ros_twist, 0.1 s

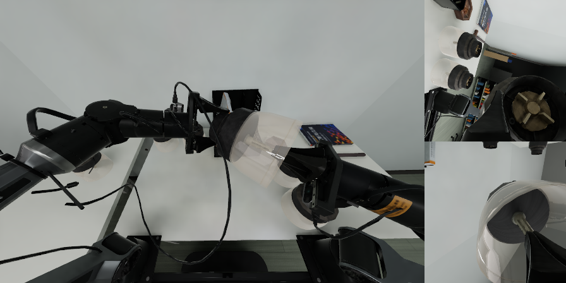R 142 -83 350, 54 84 1, -84 54 -1, 0. L 229 28 350, 23 -94 -26, 29 -19 94, 73. Camera 1 40 539, 68 3 -73, 0 -100 -3

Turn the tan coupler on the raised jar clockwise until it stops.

right_twist: {linear: {x: -0.003, y: 0.001, z: 0.000}, angular: {x: -0.13, y: -0.22, z: 0.01}}
right_gripper: {position: 0.000}
left_twist: {linear: {x: 0.000, y: 0.000, z: 0.000}, angular: {x: 0.00, y: 0.03, z: -0.01}}
left_gripper: {position: 0.058}
